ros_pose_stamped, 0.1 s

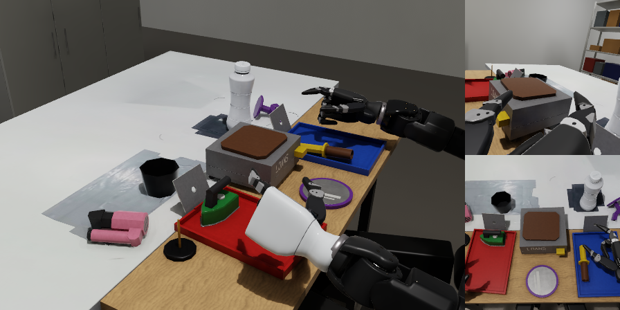R 447 -122 134, 54 84 10, 82 -55 15, 69, tips 23 49 203, 19 138 201, 3 68 134, -20 76 137, -43 84 138. L 346 261 156, 51 -85 15, 81 53 26, 77, tips 3 64 186, 8 163 179, 20 97 133, 42 104 129, 65 111 125. Camera 57 906 578, 45 -76 -48, -86 -51 1
right_pose: {position: {x: 0.4471, y: -0.1225, z: 0.1340}, orientation: {x: -0.565, y: -0.365, z: -0.674, w: 0.306}}
right_gripper: {position: 0.0694}
right_thumb: {thumb_x: 0.0226, thumb_y: 0.0489, thumb_z: 0.2034}
right_index: {index_x: 0.0187, index_y: 0.1380, index_z: 0.2014}
right_middle: {middle_x: 0.0034, middle_y: 0.0684, middle_z: 0.1344}
right_ring: {ring_x: -0.0202, ring_y: 0.0762, ring_z: 0.1367}
right_little: {little_x: -0.0430, little_y: 0.0845, little_z: 0.1380}
left_pose: {position: {x: 0.3462, y: 0.2609, z: 0.1558}, orientation: {x: 0.395, y: 0.519, z: -0.281, w: 0.705}}
left_gripper: {position: 0.0771}
left_thumb: {thumb_x: 0.0029, thumb_y: 0.0645, thumb_z: 0.1862}
left_index: {index_x: 0.0077, index_y: 0.1632, index_z: 0.1792}
left_middle: {middle_x: 0.0196, middle_y: 0.0967, middle_z: 0.1326}
left_ring: {ring_x: 0.0418, ring_y: 0.1036, ring_z: 0.1288}
left_little: {little_x: 0.0646, little_y: 0.1109, little_z: 0.1254}

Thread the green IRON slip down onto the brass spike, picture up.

right_pose: {position: {x: 0.4661, y: -0.1393, z: 0.1399}, orientation: {x: -0.581, y: -0.399, z: -0.630, w: 0.327}}
right_gripper: {position: 0.0594}
right_thumb: {thumb_x: 0.0225, thumb_y: 0.0506, thumb_z: 0.2036}
right_index: {index_x: 0.0184, index_y: 0.1361, index_z: 0.2018}
left_pose: {position: {x: 0.3758, y: 0.2619, z: 0.1536}, orientation: {x: 0.426, y: 0.549, z: -0.298, w: 0.654}}
left_gripper: {position: 0.0619}
left_thumb: {thumb_x: 0.0033, thumb_y: 0.0680, thumb_z: 0.1863}
left_index: {index_x: 0.0082, index_y: 0.1591, index_z: 0.1803}
